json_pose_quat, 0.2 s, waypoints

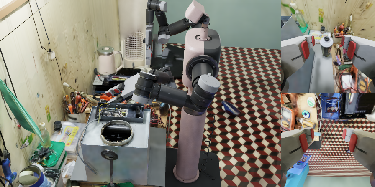R 339 -422 286, 0 1 -100, -2 -100 -1, 106. L 528 152 305, 81 -5 -59, 1 -100 9, 103. Camera 123 1552 1344, 12 -82 -56, -99 -14 0
{"right": {"position": [0.339, -0.422, 0.286], "rotation": [0.003, -1.000, 0.010, 0.000], "gripper": 0.106}, "left": {"position": [0.528, 0.152, 0.305], "rotation": [0.038, 0.891, 0.023, 0.451], "gripper": 0.103}}

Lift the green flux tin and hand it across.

{"right": {"rotation": [0.003, -1.000, 0.009, -0.001]}, "left": {"position": [0.520, 0.150, 0.318], "rotation": [0.043, 0.891, 0.019, 0.452], "gripper": 0.106}}
